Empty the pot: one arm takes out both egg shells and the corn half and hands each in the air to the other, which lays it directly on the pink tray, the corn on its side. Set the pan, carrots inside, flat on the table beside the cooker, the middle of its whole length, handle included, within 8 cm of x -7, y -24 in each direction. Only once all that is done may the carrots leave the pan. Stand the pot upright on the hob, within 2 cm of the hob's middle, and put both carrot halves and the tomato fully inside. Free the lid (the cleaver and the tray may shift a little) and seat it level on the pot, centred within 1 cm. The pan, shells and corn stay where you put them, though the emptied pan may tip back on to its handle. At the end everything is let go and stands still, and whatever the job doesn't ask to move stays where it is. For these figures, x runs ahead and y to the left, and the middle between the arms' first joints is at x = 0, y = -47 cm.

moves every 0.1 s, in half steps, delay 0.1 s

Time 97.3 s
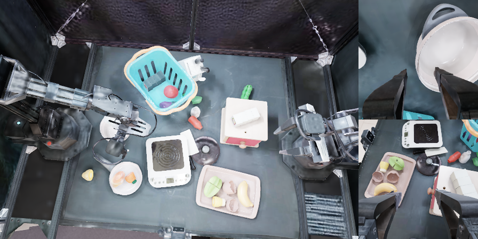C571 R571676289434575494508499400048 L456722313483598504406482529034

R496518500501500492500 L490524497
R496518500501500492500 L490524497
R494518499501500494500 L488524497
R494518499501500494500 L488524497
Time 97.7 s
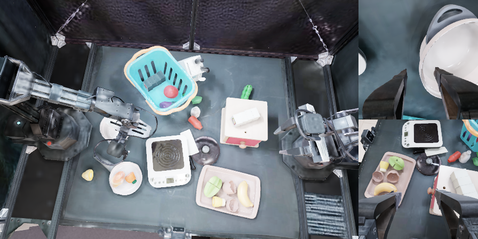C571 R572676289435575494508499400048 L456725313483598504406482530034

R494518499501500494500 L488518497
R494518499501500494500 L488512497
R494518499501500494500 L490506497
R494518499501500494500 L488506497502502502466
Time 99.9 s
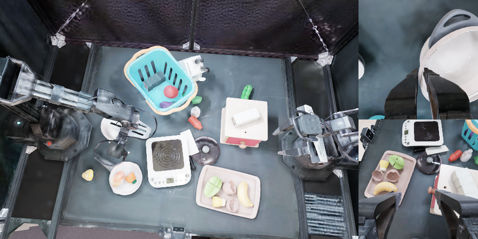C571 R571677289436576493509499400048 L456727313483598505406483531006

R498506502 L494504497
R498506502 L492504497
R498506502 L492504497
R498506502 L494504497
R498506502 L494504497
R498506502 L492504497
R498506502 L492504497
L494504497
L494504497
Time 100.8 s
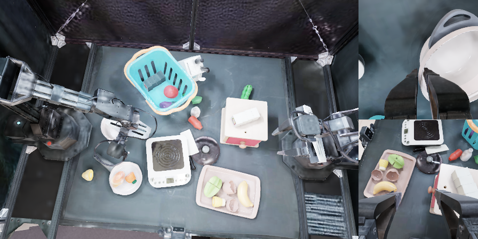C571 R571678289436577494509499400048 L456727313483598505406483531006

L492504497
L492504497
L501486490
L510464483
L534446463
L559434449
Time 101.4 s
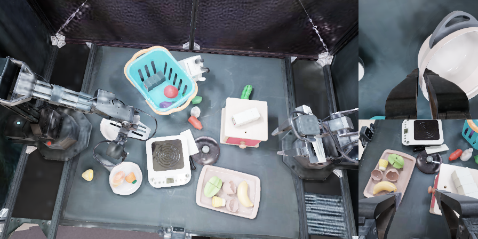C571 R571678289436577494509499400048 L457723310481598505407480532005

L574432439
L578436435
L578450443
L579462451
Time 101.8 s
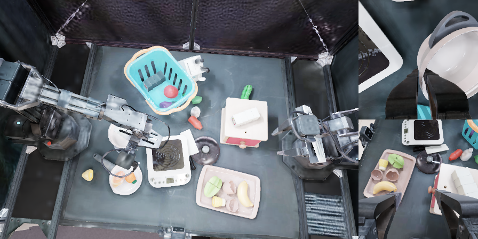C571 R571678289436577494509499400048 L469714300481598505407480532005

L570470462
L571480466
L577486467
L573490471
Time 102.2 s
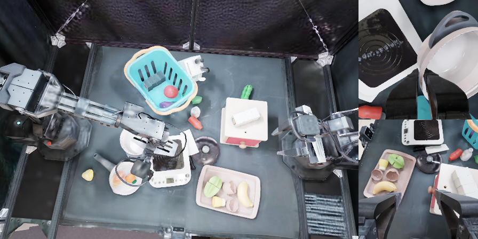C571 R571678289437577494509499400048 L481712295480598505408480532005

L571490472
L567488474
L561488474
L550486477
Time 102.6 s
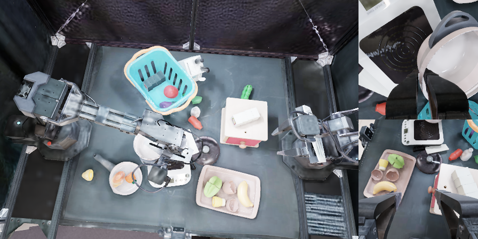C571 R571678289437577494509499400048 L492713291480598505408479532005

L534484483
L530484485
L527482486
L527484486
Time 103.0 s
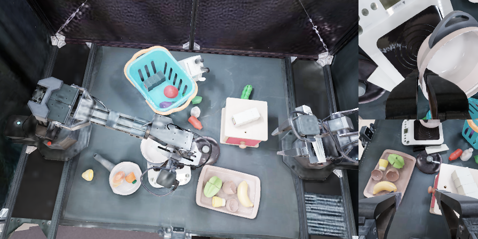C571 R571678289437577494509499400048 L496714289480598505408479532005

L525482488
L523482486
L523482488
L523480486
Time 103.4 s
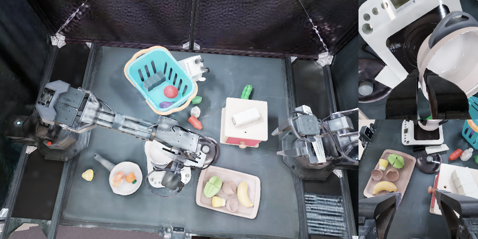C571 R571678289437577494509499400048 L500714288479598505408479532005

L519480490
L513480491
L509480491
L507480493
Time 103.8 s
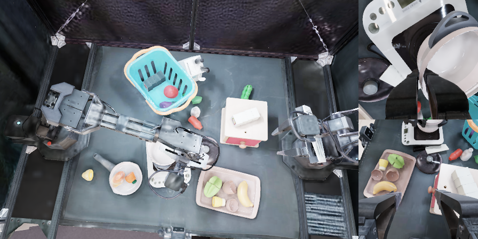C571 R571678289437577494509499400048 L501714288479598505408479532005

L507480493
L507480493
L507480493
L507480493
L507480493
L505482494
L502484498
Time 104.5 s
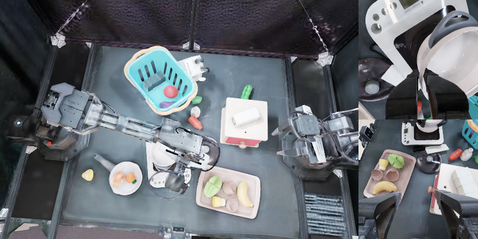C571 R571678289437577494509499400048 L501713287480598505407480532005

L502486498
L502486500
L504500500
L504512502
L502522502
L496528504
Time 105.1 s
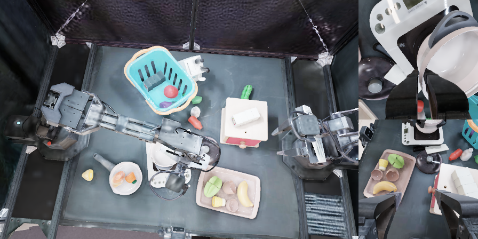C571 R571678289437577494509499400048 L503714286482598504407482532005

L496530504
L494530503
L491524505
L491518505
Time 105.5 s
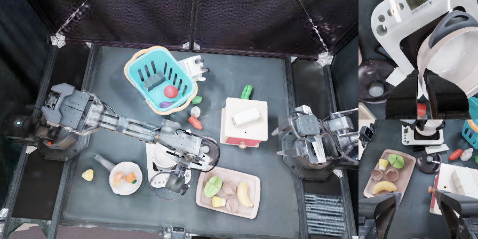C571 R571678289437577494509499400048 L503717286484599504407483532005

L491516505502498504522
L491516505502498504522
L491514505502498504516
L491510505
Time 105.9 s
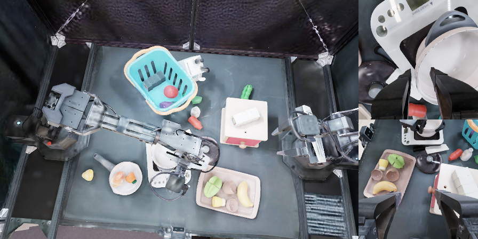C571 R571678289437577494509499400048 L503718286483598504407483532025

L491488505
L493466505
L493442513500490500500
L496428520498480496500
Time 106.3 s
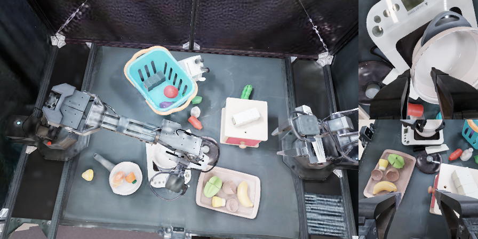C571 R571678289437577494509499400048 L501713287481598504406480529025

L495436532495466493540
L494450542493458493540
L494464546493456493526
L488474547494456495507
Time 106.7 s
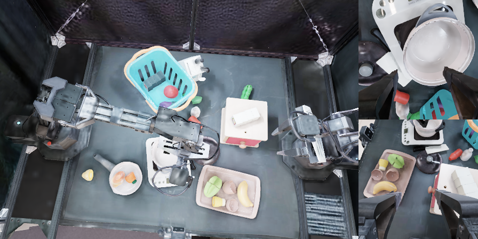C571 R571678289437577494509499400048 L501705291484599497402484509064

L486480543494456495500
L486480541494456495500
L486482543494456495500
L486482543494456495500
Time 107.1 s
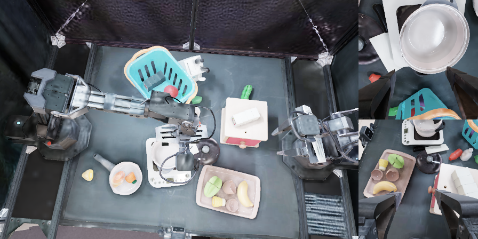C571 R571678289437577494509499400048 L499702298488599490402487484064

L486482543493456493500
L486482545492456495500
L486484543494456495500
L486486545496454496500
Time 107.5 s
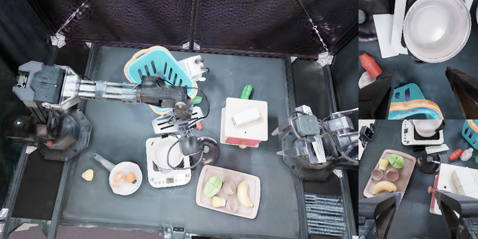C571 R571678289437577494509499400048 L498698305495599484410489459064

L484490543497456494500
L486490545495456493500
L486490545497456494500
L486492547497454494500
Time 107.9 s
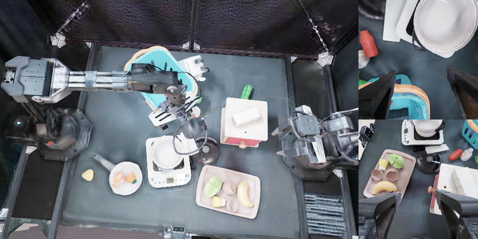C571 R571678289437577494509499400048 L496695312503598482423491436064

L486494547499456494500
L486496547499456494500
L485500549499456494500
L485500549499456492500
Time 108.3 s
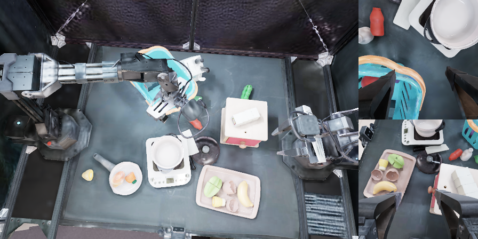C571 R571678289437577494509499400048 L494693319512598483443493418064

L485504551501454492500
L483504551501454494500
L485506551503456494500
L485508553503456494500
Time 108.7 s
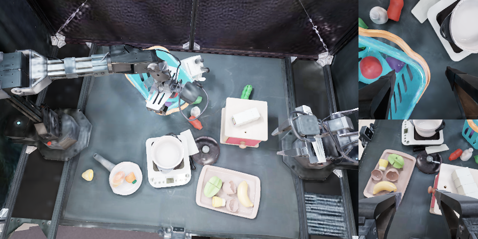C571 R571678289437577494509499400048 L492693327521597487467495406064

L485508553505456492500
L483508555505456494500
L483508555505456494500
L483510557505456494500
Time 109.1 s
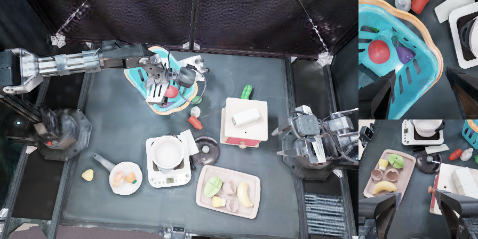C571 R571678289437577494509499400048 L490693335527596495493497400064

L483510557505456492500
L483512555505456494500
L483510557505456494500
L483512557505456494500
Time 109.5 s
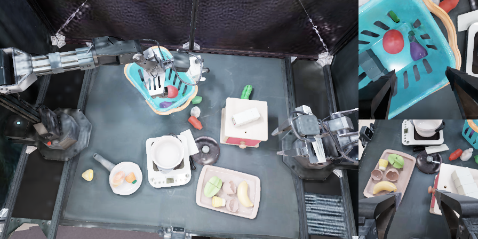C571 R571678289437577494509499400048 L488693343532595504520498402064

L483510557505456494500
L483510555507460495500
L486510539504474498500
L487510533504478498500
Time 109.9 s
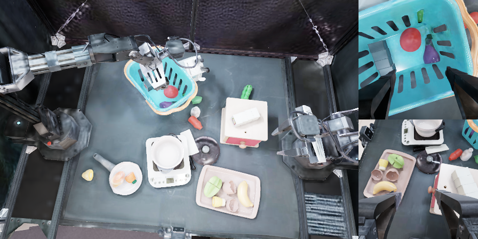C571 R571678289437577494509499400048 L486693351533593513542498409064

L487510531504478498500
L487512531504478498500
L489510529504482498500
L490510523502488500500
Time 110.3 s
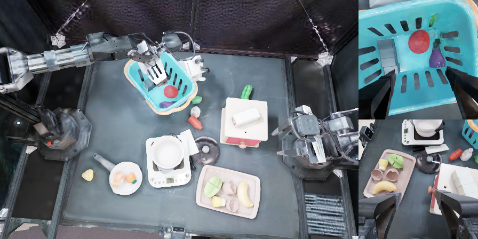C571 R571678289437577494509499400048 L485693354533592518552498415064

L490510521502488500500
L490510523502486500500
L489510527502484500500
L490510521502488500500
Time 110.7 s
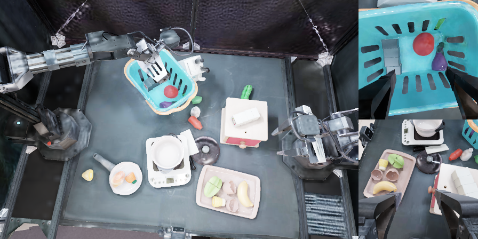C571 R571678289437577494509499400048 L485693357533592521559497419064

L493510515502494500500
L493510511
L493512511
L493510509
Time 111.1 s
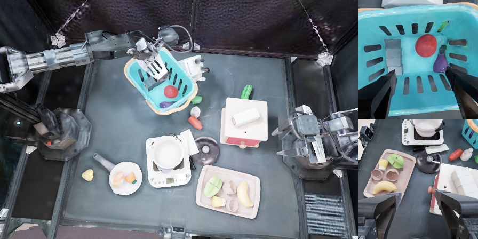C571 R571678289437577494509499400048 L485693358533592521560497420064

L493510509
L493510507
L493510507
L493510507
L493510507
L495508510
L495508508
L497504506
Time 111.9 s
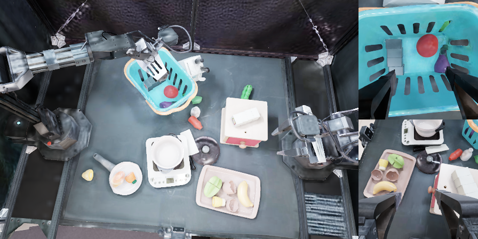C571 R571678289437577494509499400048 L484693358533592522560497420064

L498506504
L498506504
L498506504
L496506504
L496506504
L498504502
hold
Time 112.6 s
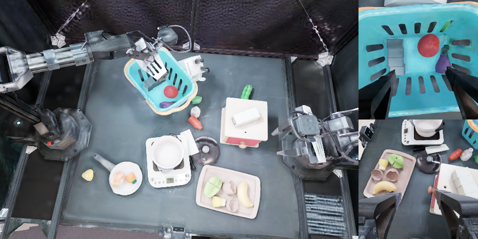C571 R571678289437577494509499400048 L484694359533592522561498420064

hold
L500504502
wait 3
L506516501495496506500
L512530497489494511500
L525544494478492516500
L537552493472488518500
L539562496470488517500
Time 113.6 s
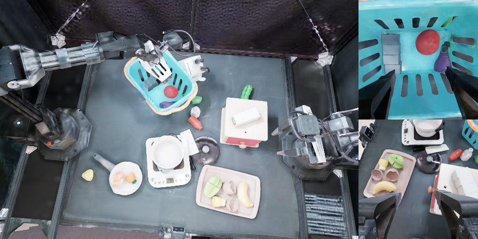C571 R571678289437577494509499400048 L486703357522597513564496423064

L534562497474488516500
L528542499483492508500
L520534500490494503500
L518528500496496500500
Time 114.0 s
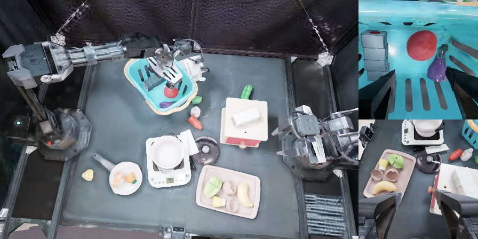C571 R571678289437577494509499400048 L490713356513599502568492427064

L516526503498498500500
L514518501
L512514503
L512510501
